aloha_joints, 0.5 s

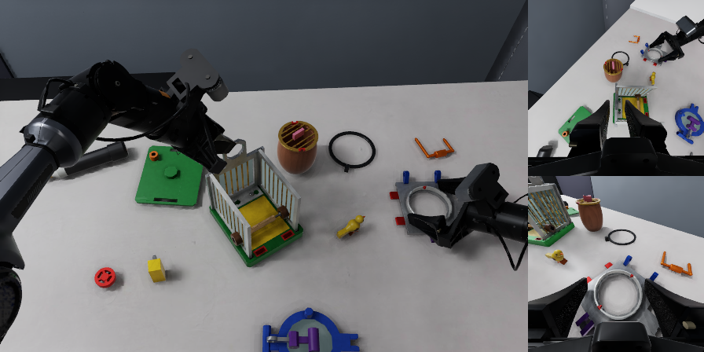R joints -20 127 -53 -85 -56 28, 416 -311 26, 62 60 -51, 68 -73 -4, 96. L joints -27 115 -99 -34 53 56, 447 52 191, 33 -57 -75, -87 -50 0, 25. Camera -8 16 719, 59 -4 -81, -6 -100 0
[-0.473, 2.004, -1.725, -0.585, 0.919, 0.969, 0.25, -0.350, 2.208, -0.932, -1.477, -0.981, 0.488, 0.96]

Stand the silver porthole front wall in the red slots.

[-0.473, 2.004, -1.725, -0.585, 0.919, 0.969, 0.25, -0.350, 2.210, -0.934, -1.473, -0.975, 0.480, 0.93]
